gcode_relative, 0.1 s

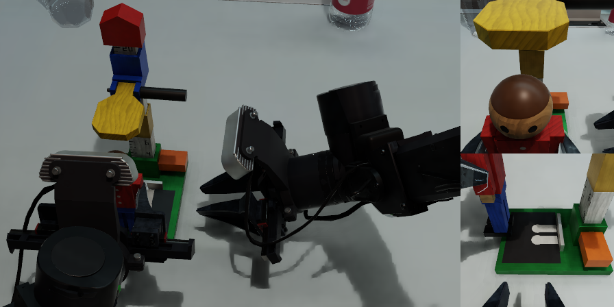R 374 22 43, 2 91 -40, 100 -2 0, 26. L 335 112 101, 97 0 -25, 0 -100 1, 47. Camera -31 -29 623, 63 5 -77, 7 -100 0

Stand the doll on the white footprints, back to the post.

T1 G91 G1 X0.0 Y0.0 Z0.0 A0.0 B0.0 C0.0 S27.2
T2 G91 G1 X2.5 Y0.2 Z-0.3 A0.0 B0.0 C0.0 S2.6
